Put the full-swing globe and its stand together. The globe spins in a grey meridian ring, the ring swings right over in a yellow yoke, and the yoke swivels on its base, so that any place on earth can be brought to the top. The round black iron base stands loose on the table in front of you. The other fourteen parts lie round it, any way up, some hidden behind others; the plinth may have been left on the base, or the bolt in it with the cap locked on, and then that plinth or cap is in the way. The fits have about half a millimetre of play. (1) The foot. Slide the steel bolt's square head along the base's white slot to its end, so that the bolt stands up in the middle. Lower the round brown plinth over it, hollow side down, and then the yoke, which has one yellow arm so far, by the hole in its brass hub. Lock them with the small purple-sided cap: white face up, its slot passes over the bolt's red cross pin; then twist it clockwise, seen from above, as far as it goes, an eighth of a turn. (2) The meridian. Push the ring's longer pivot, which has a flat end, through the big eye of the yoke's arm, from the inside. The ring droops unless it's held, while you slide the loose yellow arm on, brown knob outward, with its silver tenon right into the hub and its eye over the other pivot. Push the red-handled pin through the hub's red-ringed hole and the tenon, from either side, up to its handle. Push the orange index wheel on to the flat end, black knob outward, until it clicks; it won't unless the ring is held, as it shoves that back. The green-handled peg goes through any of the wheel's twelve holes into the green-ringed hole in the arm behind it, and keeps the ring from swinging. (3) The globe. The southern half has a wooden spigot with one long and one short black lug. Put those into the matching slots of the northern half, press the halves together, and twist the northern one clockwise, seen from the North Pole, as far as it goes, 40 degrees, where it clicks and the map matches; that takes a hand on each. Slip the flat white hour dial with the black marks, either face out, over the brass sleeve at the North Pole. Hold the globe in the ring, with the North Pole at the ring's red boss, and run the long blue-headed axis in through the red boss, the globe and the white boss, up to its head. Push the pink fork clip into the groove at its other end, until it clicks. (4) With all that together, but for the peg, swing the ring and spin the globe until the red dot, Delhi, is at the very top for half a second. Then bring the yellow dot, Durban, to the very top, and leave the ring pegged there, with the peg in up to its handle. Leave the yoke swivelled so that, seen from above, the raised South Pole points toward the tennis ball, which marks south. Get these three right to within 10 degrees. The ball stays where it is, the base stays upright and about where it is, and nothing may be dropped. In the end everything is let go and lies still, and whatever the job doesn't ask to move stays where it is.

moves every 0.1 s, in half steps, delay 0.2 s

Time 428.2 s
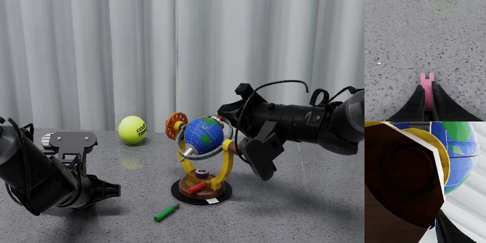C519 R519562449435514575452416474013 L455599435505549587600498496007

L500502498500500500493
L500502498500502500493
L500500498500502500494
L502502498498500500494
L502502500498500500494
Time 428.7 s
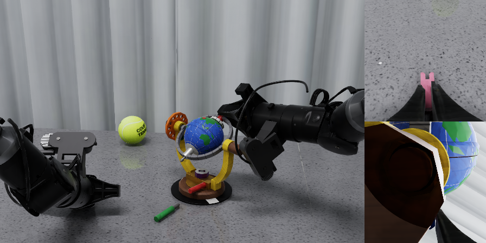C519 R519562449435514575452416474013 L455599435505549587600498496006

hold
hold
hold
hold
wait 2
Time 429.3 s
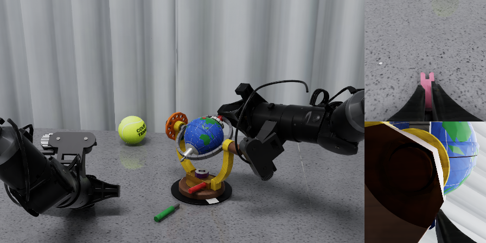C519 R519562449435514575452416474013 L455599435505549587600498496006

hold
L502486500
L502472500
L504462499502504502494
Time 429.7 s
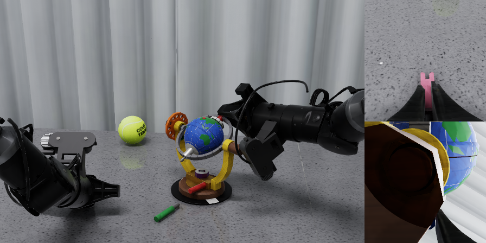C519 R519562449435514575452416474013 L454599435504549587600498496006

L507450505506506503494
L517424510513514508494
L528406514520524515494
L536406513525530523494
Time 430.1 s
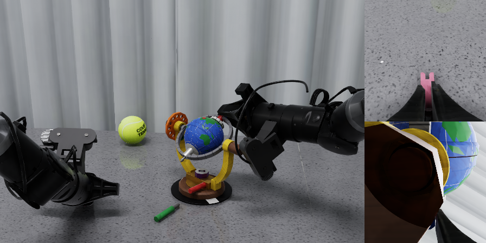C519 R519562449435514575452416474013 L455597434505552585600501493006

L540416511526534525494
L542424510528536526494
L547426508530538528494
L547426506532536530494
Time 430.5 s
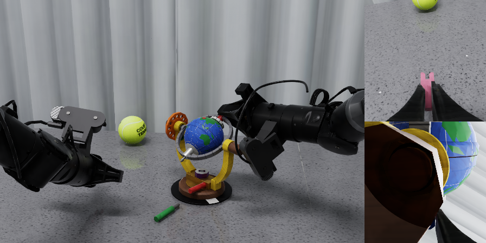C519 R519562449435514575452416474013 L459588435513546588597513479006

L547424502532534530494
L546424500534534528494
L548424497534534528494
L548424493534534528494
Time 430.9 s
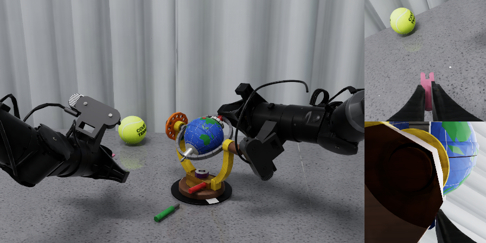C519 R519562449435514575452416474013 L464582435523540589587533462006

L545426492536532527494
L543424490538532527494
L543424490538530527494
L541424486538530527494
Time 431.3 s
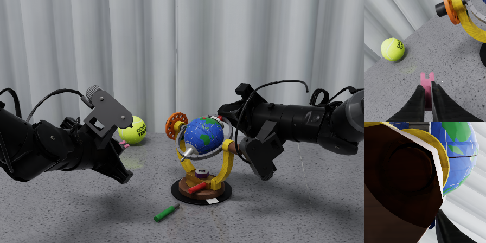C519 R519562449435514575452416474013 L471576434534534588571552452006

L538426485538528527494
L538424485540528525494
L538424483542526525494
L536422483541526523494
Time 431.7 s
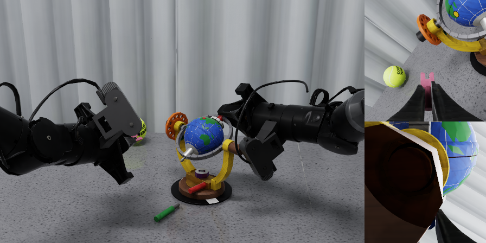C519 R519562449435514575452416474013 L476571431544530585550570449006

L536422481541524523494
L533422479541524523494
L531424480543524522494
L531426478543524520494
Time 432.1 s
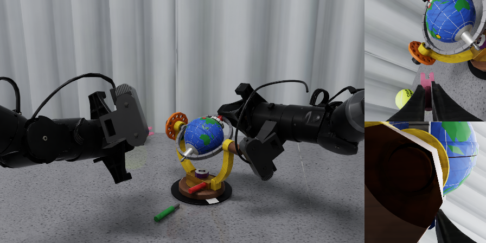C519 R519562449435514575452416474013 L481567428553526581527585455006

L529426478543522520494
L527426478545522518494
L527426476545522518494
L527426474545522516494
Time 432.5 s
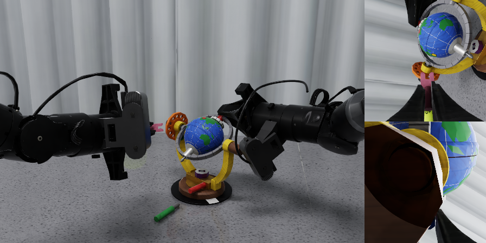C519 R519562449435514575452416474013 L485563425561524576504594467006

L525428474543520516494
L522430471543520516494
L518432469543520518494
L504436467539518521494
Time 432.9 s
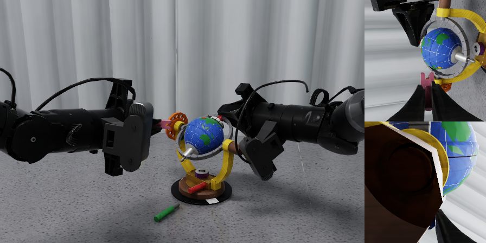C519 R519562449435514575452416474013 L488560421567522571483598486006

L493440465536516523494
L469448468532510526494
L452456474530504528494
L434466479526498529494
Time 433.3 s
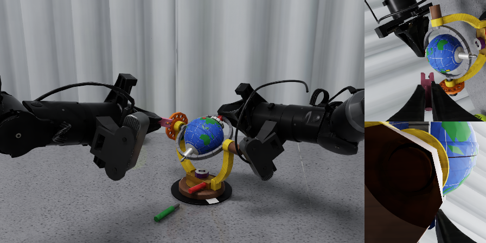C519 R519562449435514575452416474013 L488556415570524567463593506006

L427476480520494531494
L429484484519494532494
L433492485517494534494
L456500492513500537494
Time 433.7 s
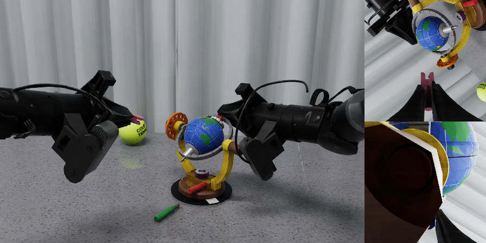C519 R519562449435514575452416474013 L476553411563529572442579519006

L475508497512506541494
L507512507511514539494
L528504514513516535494
L548504524515520534494
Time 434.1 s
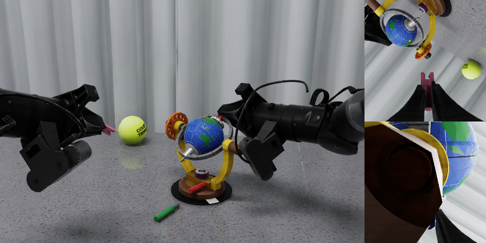C519 R519562449435514575452416474013 L467557410553540575423559523006

L560510526515522536494
L564512527517522536494
L562510526517522536494
L562508526521522535494
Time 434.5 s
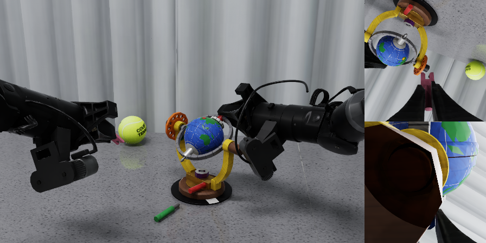C519 R519562449435514575452416474013 L472561413549548573414538533006

L560506526523522535494
L560506528525522535494
L560504528527520535494
L560502528529518532494
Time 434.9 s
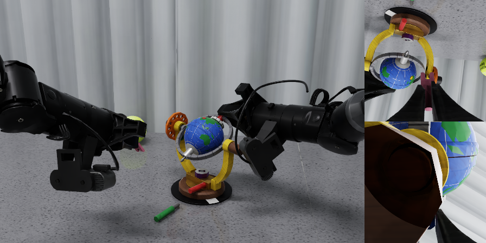C519 R519562449435514575452416474013 L481566417546552572412514546006

L556498527526516529494
L545494522523512521494
L535492519518508516494
L529490518516504510494
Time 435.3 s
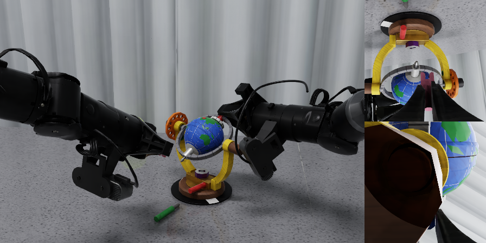C519 R519562449435514575452416474013 L490570421544552573418490556006

L523488517515502508494
L516484514513500504494
L510482515512500502494
L508482515510498503494
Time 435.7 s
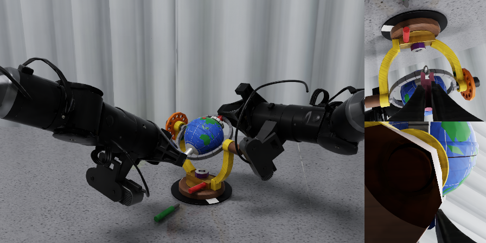C519 R519562449435514575452416474013 L495572422544551574422481560006

L508484515510498503494
L510484515510498503494
L506480513510498499494
L501476510508498497494
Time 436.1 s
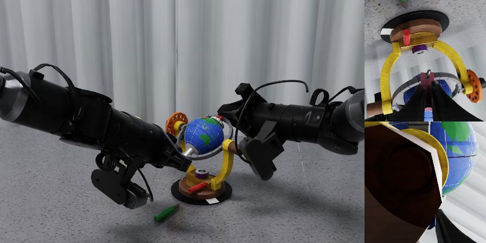C519 R519562449435514575452416474013 L497574424544551574424477561006

L499472508508496497494
L497474508508496497494
L497474508508496497494
L497474508506496497494
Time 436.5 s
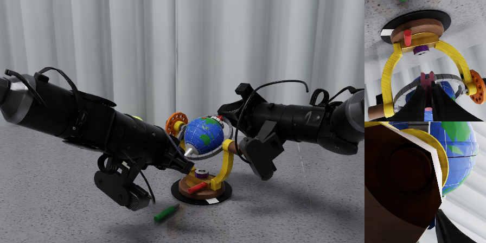C519 R519562449435514575452416474013 L498575424545550574425476561006

L499478506506496497494
L499482504
L494488503
L494490503
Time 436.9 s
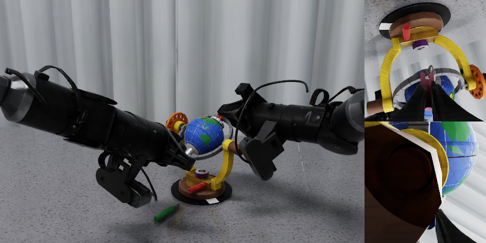C519 R519562449435514575452416474013 L498573424545548575425475561006

L496492503
L498496502
hold
hold
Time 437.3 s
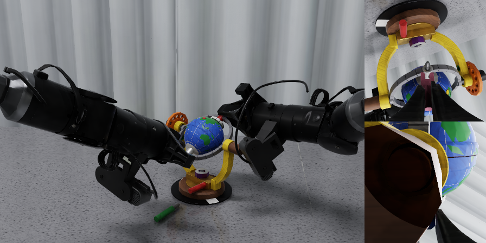C519 R519562449435514575452416474013 L498572425544547576424475560006

hold
L500502502
L501504504
L503506504500502500494
L503510506
L503512506
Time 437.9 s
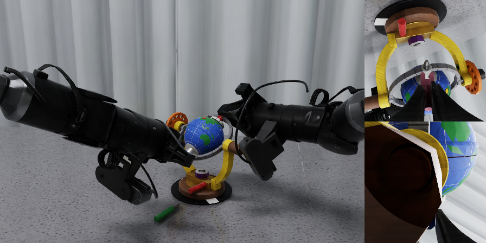C519 R519562449435514575452416474013 L498571425544547577424475559006

L503516506
L505516505
L505516505
L503516506
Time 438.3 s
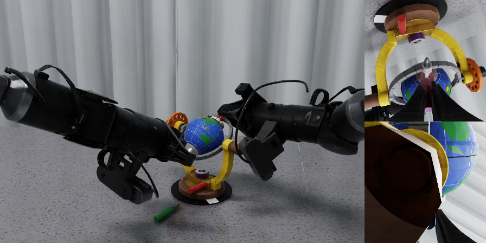C519 R519562449435514575452416474013 L499571425545546577424475560006

L503516508
L503516508
L503516508
L503514506
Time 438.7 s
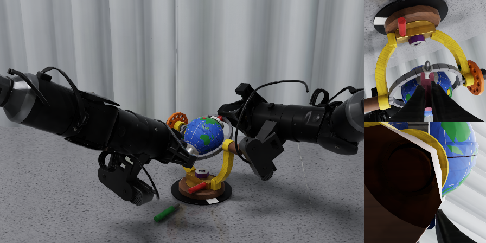C519 R519562449435514575452416474013 L499572426545546577424475560006

L503514506
L501514506
L501512504
L501512504
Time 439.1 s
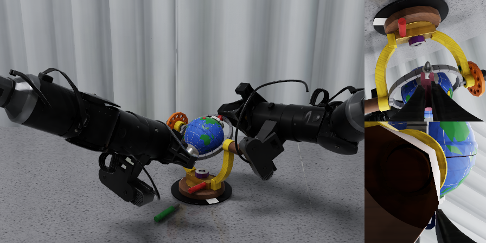C519 R519562449435514575452416474013 L499572426545546577424475560006

L501512504
L501512504
L500510502
L500508502
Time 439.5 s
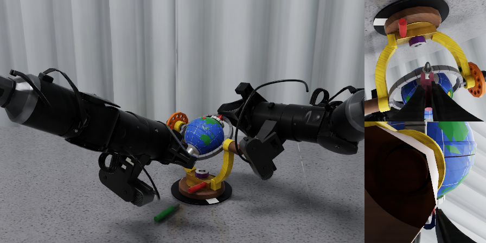C519 R519562449435514575452416474013 L499573426545546576424475560006

L500508500
L500508500
L500506500
L500506500
L500506500
L498506500
L498506500
L498506500
L500506500
L500504498
L500504498
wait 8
L497502496502502498494
L497500494
L495498493503502495494
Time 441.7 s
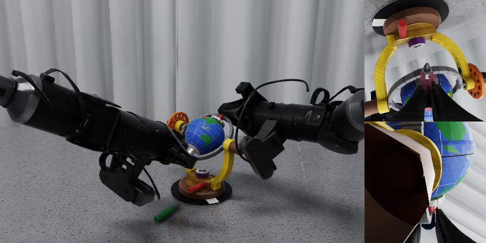C519 R519561449435513575452416474013 L499573427545546576424475560006

L495496491503502494494
L495496491503500494494
L497496492
L499484496
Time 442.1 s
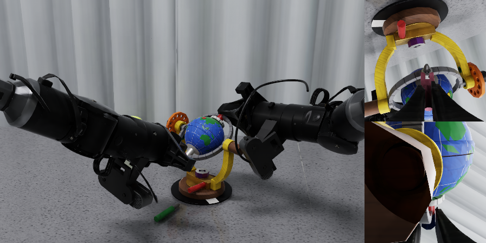C519 R519562449435514575453416474013 L498574427546544577425474561006

L499484496
L499484496
L499484496
L499484496
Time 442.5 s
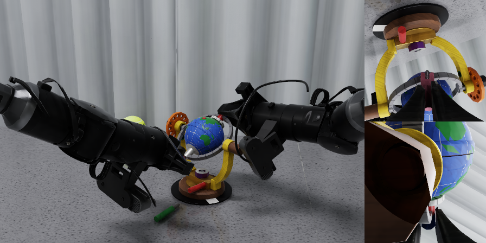C519 R519562449435514575453415475013 L498575426547544577424475560006

L502486498
L502486500
L502486502
L500488502
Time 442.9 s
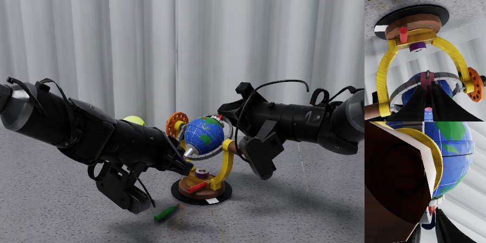C519 R519562449435514575453415475013 L498575426547544577424476560006

L500490502
L497492506
L497492506
L497494506
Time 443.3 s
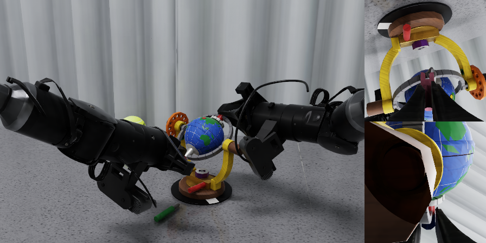C519 R519562449435514575453415475013 L499574425548544576424476561006

L497494506
L497494506
L497496505
L496498503
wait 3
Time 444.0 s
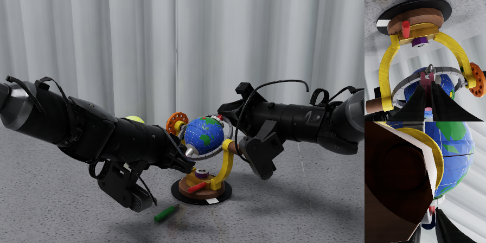C519 R519562449435514575453416474013 L499573425547543577424476561006

hold
L498500502498500500494
L497500505
L499500504
hold
L504502497
L506502497
L506502497
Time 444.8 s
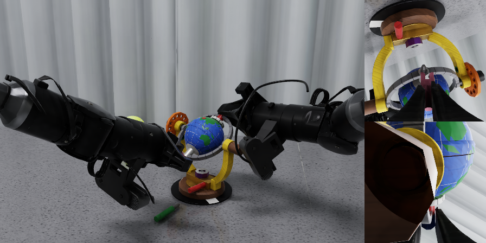C519 R519562449435514575453416474013 L497573427546543577424474560006

L505502495
L504502497
hold
hold
hold
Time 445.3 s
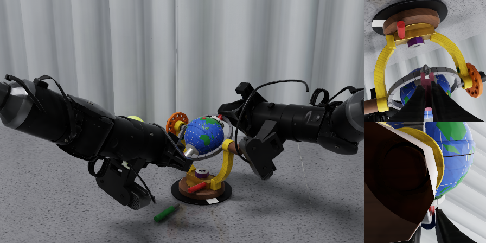C519 R519562449435514575453416474013 L498573426547544577424476560006

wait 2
L500502500498500502494
L500504502
L502506502
L503508504
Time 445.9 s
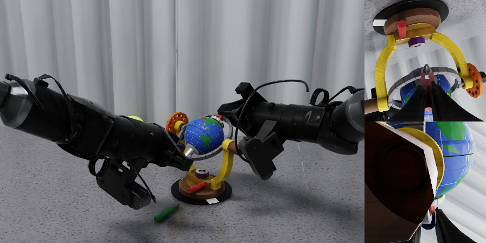C519 R519562449435514575453416474013 L498573426547544576424476561006

L505510503
L505512503
L504510501
L502506502
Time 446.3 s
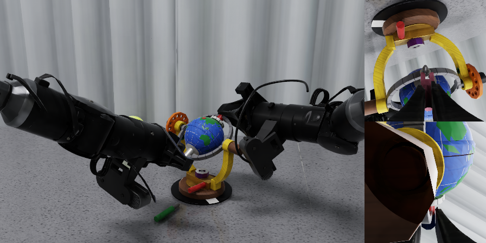C519 R519562449435514575453416474013 L498573427547544576424476560006

L502506502
L502506500
L502506500
L502504500
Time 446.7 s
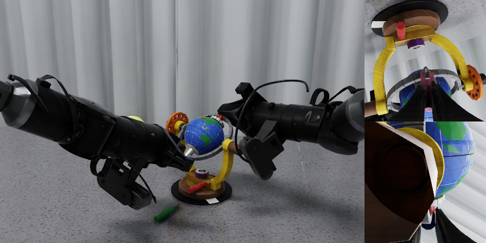C519 R519562449435514575453416474013 L498574427547544576424476561006

hold
hold
hold
hold
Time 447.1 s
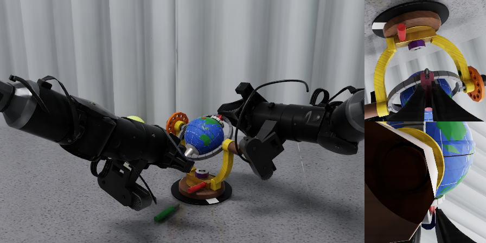C519 R519562449435514575453416474013 L498574427547545576424476561006

L500504502498500502494
L503506504501498504494
L503506504501496506494
L501506504501494508494
L501508504503494508494
L501508504503494510494
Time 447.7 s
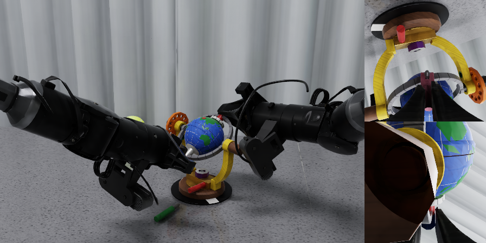C519 R519562449435514575453416474013 L499575428546545576424475560006

L498504502503494506494
hold
L496502501
L496502501
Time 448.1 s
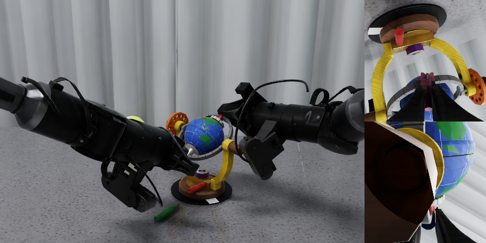C519 R518562449435514575453416474013 L499576428543546578424471558006

L496502501
hold
hold
hold
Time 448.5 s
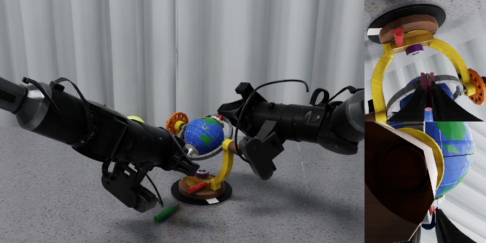C519 R518562449435514575453416474013 L499576428542546578424471558006

hold
L500500500
L502500500500496500494
L502500500500496500514
L502500500500498500512
